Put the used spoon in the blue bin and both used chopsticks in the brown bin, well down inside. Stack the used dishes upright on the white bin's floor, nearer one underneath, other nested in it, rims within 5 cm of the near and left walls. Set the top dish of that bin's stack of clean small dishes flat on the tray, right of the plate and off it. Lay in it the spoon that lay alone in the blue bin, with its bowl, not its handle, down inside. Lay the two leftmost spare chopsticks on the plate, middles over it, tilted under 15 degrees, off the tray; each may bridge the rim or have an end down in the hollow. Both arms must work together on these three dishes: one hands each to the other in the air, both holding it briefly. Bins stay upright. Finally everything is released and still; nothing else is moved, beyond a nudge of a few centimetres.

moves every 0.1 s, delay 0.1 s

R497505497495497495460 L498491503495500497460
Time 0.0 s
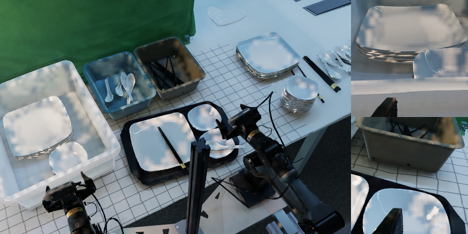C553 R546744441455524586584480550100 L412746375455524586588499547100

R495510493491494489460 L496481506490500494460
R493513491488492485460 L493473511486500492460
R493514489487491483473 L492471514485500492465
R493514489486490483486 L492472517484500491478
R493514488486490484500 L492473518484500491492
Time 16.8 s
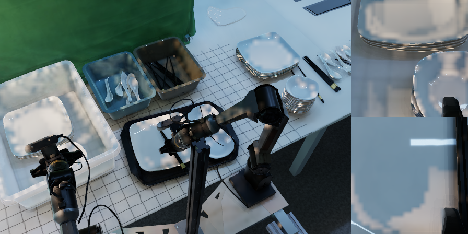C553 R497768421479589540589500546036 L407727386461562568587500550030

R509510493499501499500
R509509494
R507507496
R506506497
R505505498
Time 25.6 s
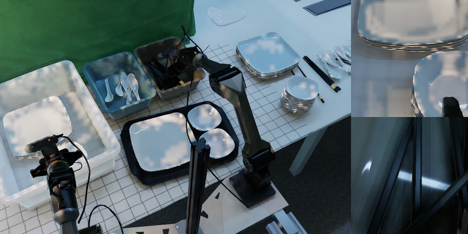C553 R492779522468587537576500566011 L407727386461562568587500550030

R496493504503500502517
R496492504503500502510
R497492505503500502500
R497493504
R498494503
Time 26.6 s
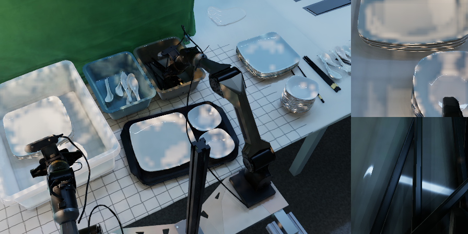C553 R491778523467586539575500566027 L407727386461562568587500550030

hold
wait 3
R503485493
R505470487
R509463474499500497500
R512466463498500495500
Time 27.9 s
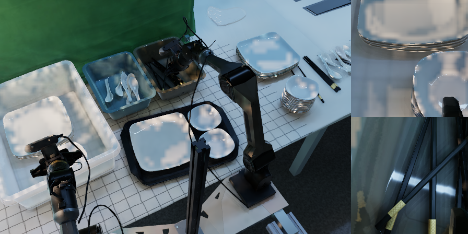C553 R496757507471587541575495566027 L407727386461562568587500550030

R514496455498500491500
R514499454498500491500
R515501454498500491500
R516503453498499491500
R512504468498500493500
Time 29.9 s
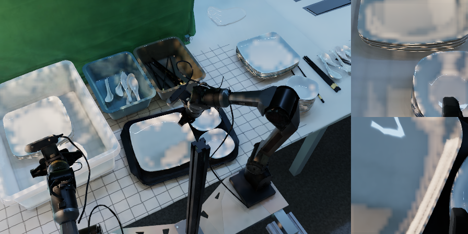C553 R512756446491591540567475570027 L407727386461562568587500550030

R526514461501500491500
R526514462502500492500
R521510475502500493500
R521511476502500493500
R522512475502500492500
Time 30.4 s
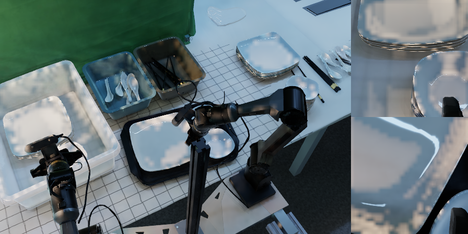C553 R518760430495592540563472572027 L407727386461562568587500550030

R523513473502500492500
R521511479503501493500
R519511484503501493500
R517511488504502493500
R516511492504502492500
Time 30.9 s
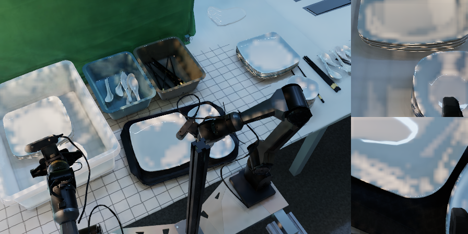C553 R523763419499592540561469573027 L407727386461562568587500550030

R515511494504502492500
R515510497504501492500
R515509498504501493500
R515509498504501493500
R514509498504502493500
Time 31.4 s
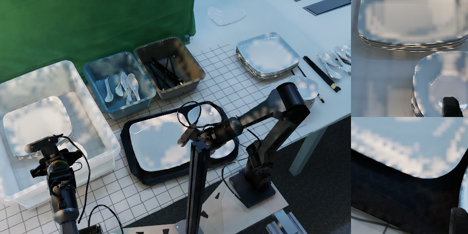C553 R525766415501591541560466573027 L407727386461562568587500550030

R514508499504502493500
R513506501503502493500
R512505503503501494500
R511504503503501494500
R511504504503501494500
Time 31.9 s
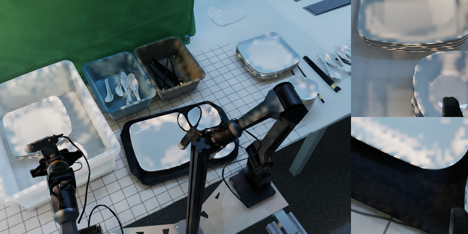C553 R525767414503591542559465572027 L407727386461562568587500550030

R511504504503501494500
R511504504503501494500
R509503503503501496500
R505501502502501498500
R502500502
R500500501
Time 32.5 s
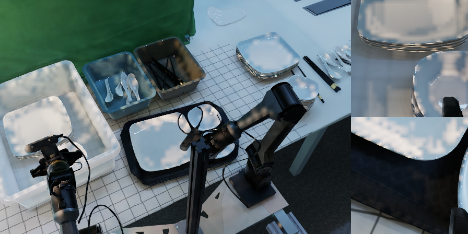C553 R528768414508590544559460571027 L407727386461562568587500550030

hold
R502510503503500496500
R503519505505499493500
R503520504505499493500
R500518503503499496500
R499516503502499497500
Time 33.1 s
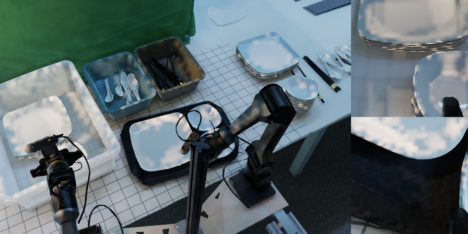C553 R530773416516586549555451568027 L407727386461562568587500550030

R498514503502499498500
R499512502
R498508501
R498507501500500500500
R498508502
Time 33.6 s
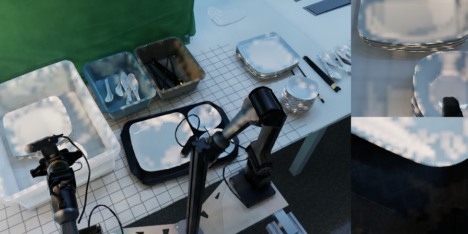C553 R531778417519584552552447567027 L407727386461562568587500550030

R499509503
R500509504
R500507503
R499504502
R498502500
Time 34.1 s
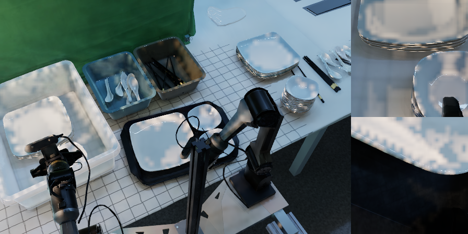C553 R531780418519583552551446567027 L407727386461562568587500550030

R498502500499501501474
R498502500499501501474
R498502500499501501488
R498503498499501502495
R498502498499501501495
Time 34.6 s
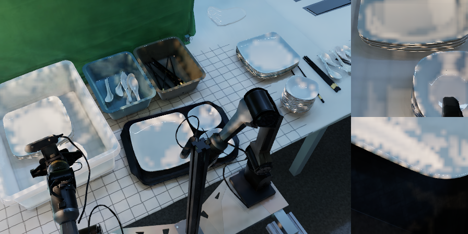C553 R531780419519583553551445567007 L407727386461562568587500550030

R499502499499501501495
R499502499
R499502499
R499502499
R499502499
R499502499
R499502499
R499502499
R499502499
R500502499
R499502499
R499502498
R500502498
R500502499
R497489500500498501495
R496477501501494501495
R491469502503488501495 L506498501499507504500
R489466503504483500500 L513496502498513508500
R486466505505479499500 L518494502497518512500
R482464507506476499500 L521493502497519513500
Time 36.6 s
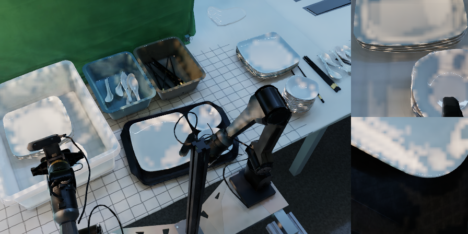C553 R528773419511583555545447572004 L409727387463561570590506542030

R478463508506474500500 L522493501497520513500
R476462508505473500498 L521493500497519513500
R474462507504473500498 L519492500497519514500
R473462506503474500498 L520492500497519514500
R472464505503474500498 L519492500497520514500
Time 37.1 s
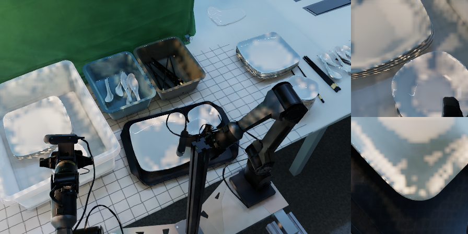C553 R519762421490582557519446582004 L418725388474559576596523515030

R470465504502474500498 L519492500497520515500
R468467502503474500498 L519492500498520515500
R468467501503474501498 L521492500498519512500
R469469500503474501498 L519492499498519513500
R469469499504474501498 L519492499498519514500
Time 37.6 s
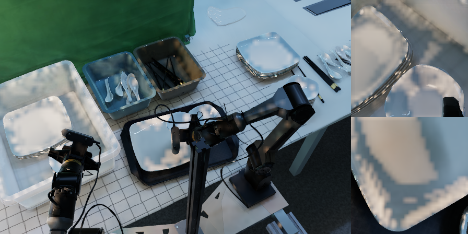C553 R508752422473582551491445583004 L426722389485559579591540487030

R469470496504474501498 L520494499498520514500
R469471495504474501498 L520494499498519513500
R469472495504474502498 L519495499497519514500
R469473494504474502498 L520496500497519514500
R469475494504474503498 L519497500497519515500
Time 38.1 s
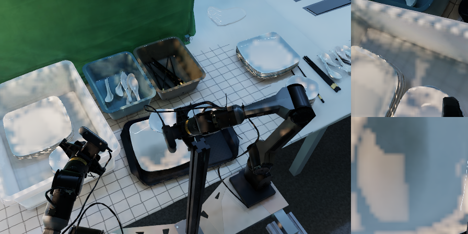C553 R496744420457580541464443574004 L435720389497560580574555462030

R468476493504474504498 L519498500497519515500
R468477493505473505498 L520498501497519515500
R468477492505473505498 L520499501497519515500
R468477492506474506498 L519499501497519515500
R468477491506475507498 L519500501497519515500
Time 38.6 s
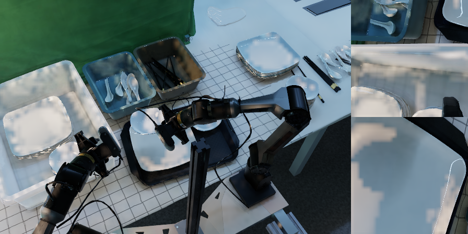C553 R484738419443578527443439556004 L443718390507563578549566443030

R477481493504482506498 L512500501498513511500
R479482494504484506498 L512502501498512509500
R480482494504485506498 L512502501498511509500
R479481494505484507498 L513502501498512509500
R484482494504488506498 L509502500498508506500
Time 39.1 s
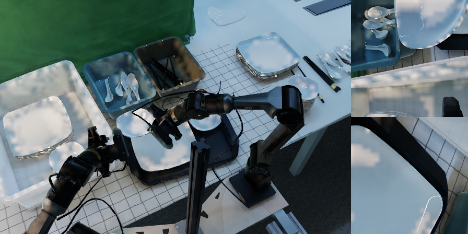C553 R476736417435575515435435539004 L449718390512566574526570434030

R486483495503490506498 L505503502498506505500
R487484496503491505498 L505505503498505504500
R487484496503491505498 L505505504498505504500
R487484495503491506498 L506505504499504503500
R487483495503491506498 L506504504500504502500
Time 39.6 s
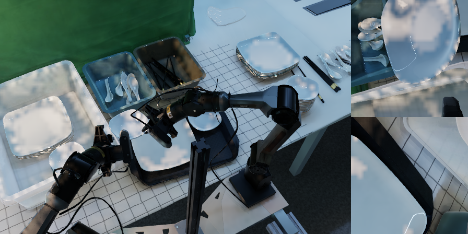C553 R472735416432573509432433529004 L452720391513569572514570430030

R487483495503491506498 L506503505500504502500
R490483496503493505498 L506503504500504502500
R493484497502495505498 L504502502
R495485498501497504498 L503501501
R495486498501498504498 L502500500
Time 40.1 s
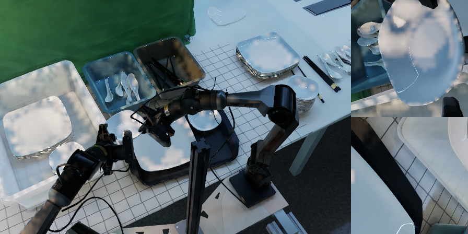C553 R469734415430571504432431523004 L453721393513569571509570430030

R495486497502498504498 L503500500
R496487497502498504498 L503500500
R497488497501498503498 L502500500
R498491498
R499494498
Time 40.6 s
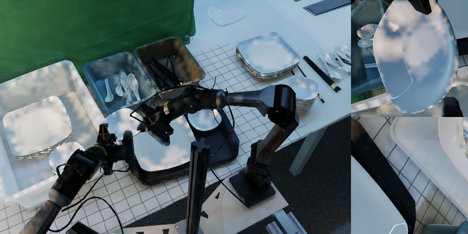C553 R468732415428569505433429522004 L453721393514569571509570430030

R501497498
R502499499
hold
hold
hold
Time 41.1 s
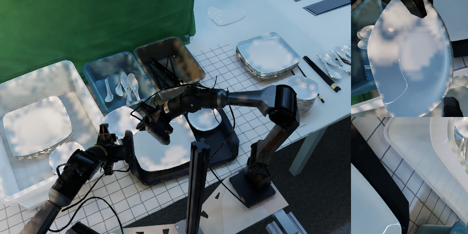C553 R467731415427568504434428522004 L453721393515569571509570430030

hold
hold
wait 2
L503505509497502502500
L505509516495503504500
L506508516496504504500
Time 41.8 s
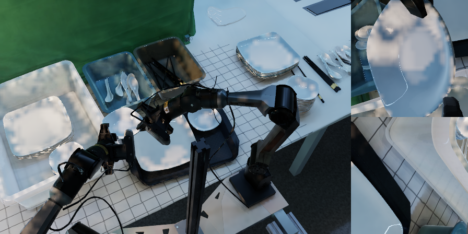C553 R468731415427569504434428522004 L454722394514571569507569428030

L505507514497503503500
L504506512498502502500
L503505511
L503504509499501501500
L502503507
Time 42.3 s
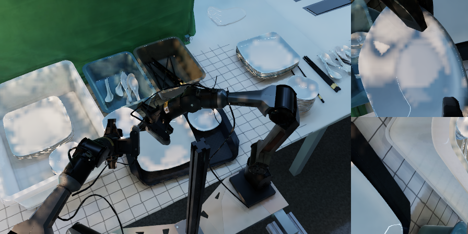C553 R468731415427569504434428522004 L456726399514575565501565424030

L501503507
L501504507
L501505507
L501505505
L500504502
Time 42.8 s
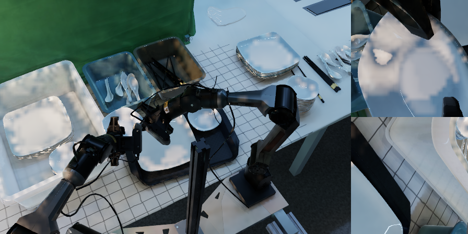C553 R468731415427569504434428522004 L457728403514575564501565424030

L499504500
L499504499499500500470
L499504499499500501470
L499503499499500501486
L499503499
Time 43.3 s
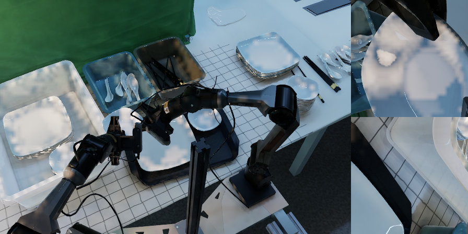C553 R468731415428569504433429522004 L457728403514575565501565424005

L499503499
L499503499
L499502499
L499502499
L499502499
L499502499
L499502499
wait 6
R499500500501500500528
R499500500501500500528
R500500501500501500519
L503490504504500498496
L503489505505501498496
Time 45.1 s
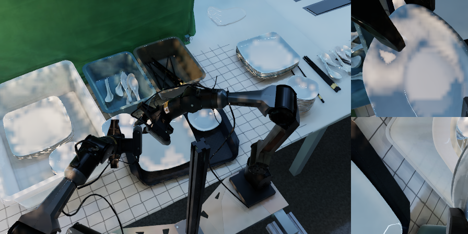C553 R468731415427569504433428521031 L456732402512578561500561421005

L503490505504501498496
L503490504504501498496
L502492503503501498496
L501494502
L501496501
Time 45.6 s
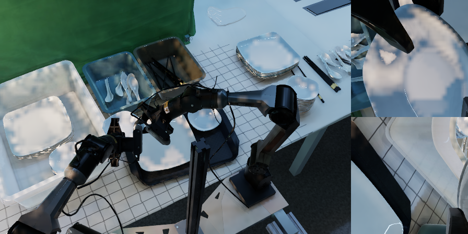C553 R468731415427569505434428522031 L456730403513577563500563423005

L501497500
hold
hold
hold
hold
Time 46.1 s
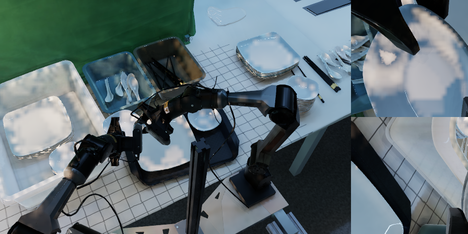C553 R468731415427569504434428522031 L457730403514576563500564423005

hold
R511491500
R523483500500502500500
R532486503499506498492 L489501500499492498496
R535494507498511496492 L478503501498485496496
R536510512498516494500 L469505501496479494496
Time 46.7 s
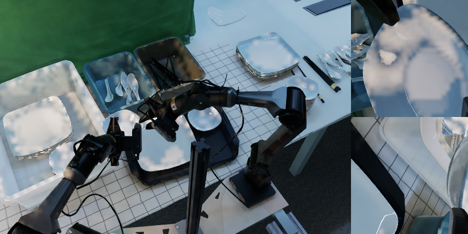C553 R473724415426567507437427524026 L456729403513576564504564423005

R536519516498519494500 L465507500495477494496
R535525518498521494500 L464509499494476495496
R534526518497522494500 L465509498495476495496
R534527519498523494500 L465509498495476495496
R534528519498523494500 L464510499495476494496
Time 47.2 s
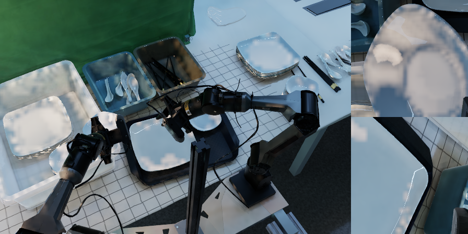C553 R487729422433570525442430542024 L443730404500578563534559427005

R534530520499524494500 L465511499494476494496
R534530520499524495500 L466512499494477494496
R534530520500524495500 L467513499494477494496
R534530519500525496500 L467513498494476494496
R534530519501525496500 L468514498494476494496
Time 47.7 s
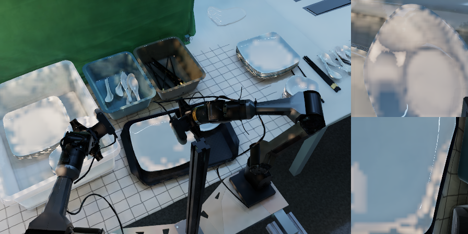C553 R499739429448574543456434560024 L429732404487581558561552441005

R535530519501525496500 L467514497494476494496
R535530518502524496500 L466514497494476494496
R535532517502524496500 L466514497494477494496
R534533517503524496500 L467515496494476494496
R534533517503525496500 L467515496494476493496
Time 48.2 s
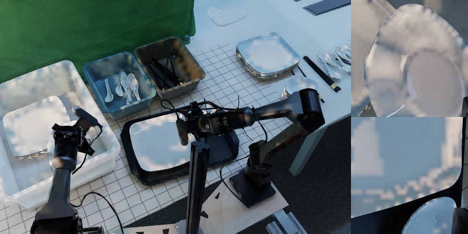C553 R510750435465574557477434571024 L416736405478585549582543462005

R534532516503525495500 L468516495494476493496
R534532515504524496500 L468516495494476493496
R532535515504522496500 L470516494494476493496
R529537515504520496500 L470516494494476493496
R521526512504513496500 L471517493495477493496
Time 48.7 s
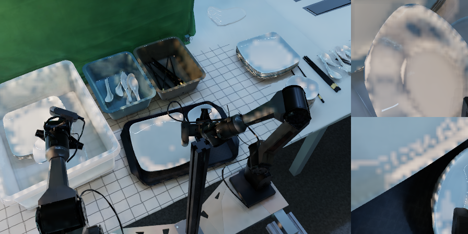C553 R521763440486573567499433574024 L403739404472589536594534490005

R514513508503507497500 L471517493495477493496
R509505505502503497500 L472518492495476492496
R508503504501501497500 L473518492495476492496
R509504503501501497500 L475518490495476492496
R509504503501501496500 L477518490495476492496
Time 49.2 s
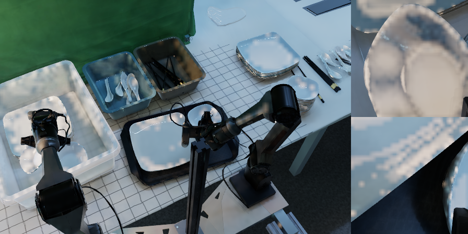C553 R523767441492572569504431573024 L391744403469592524594526520005

R507503503501501497500 L480520489495477492496
R505501502 L482521489495478492496
R503500501 L486525489495481492496
R502500501 L489528489495484493496
R502499501 L494532491496489495496
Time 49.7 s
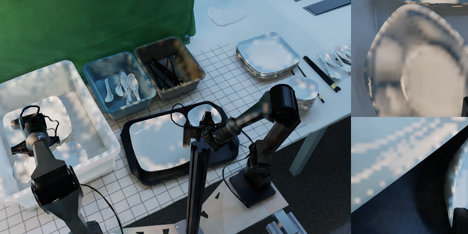C553 R525768442493572569503431572023 L382750400472595513587519546005

L497532493497493497496
L499531494497496498496
L500528494497498498496
L500524494497499498496
L501521493496499498496
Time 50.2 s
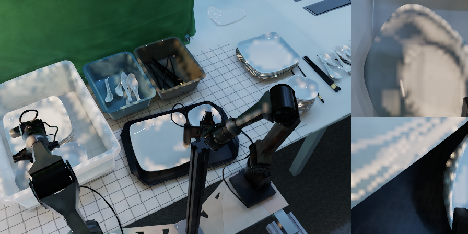C553 R525768442494572569503431572023 L381759400474596511584517552005

L501520493496499498496
L502519493496499499496
L502519493496499499496
L502519493496499499496
L501516492496500499496
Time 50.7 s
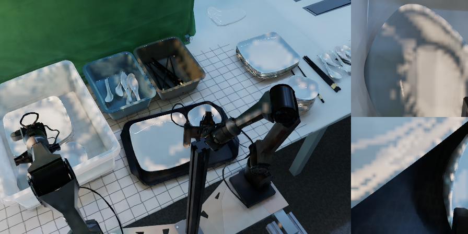C553 R525768442494572569503431572023 L380763400474596511583516553005

L501513492496500499496
L501511492495500499496
L502511491495500499522
L502511491495500499522
L502511491495500499515
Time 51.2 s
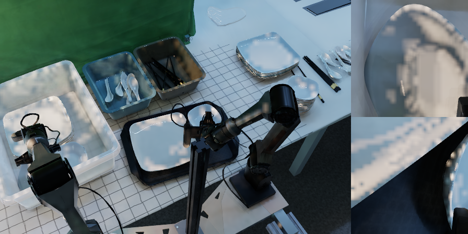C553 R525768442494572569503431572023 L380764400474596511583516553017

L502509493496500499500
L501506495
L501504497
L501502498
hold
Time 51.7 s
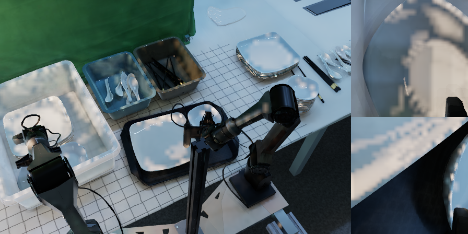C553 R525768442494572569503431572023 L381767399475596508583517552025

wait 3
R499513504500501500500 L504485498501500500500
R498526508500502500500 L508471497
R497525507 L507472498
R494522507 L507463501505501502500
R494519507500500501500 L508460504508503504500
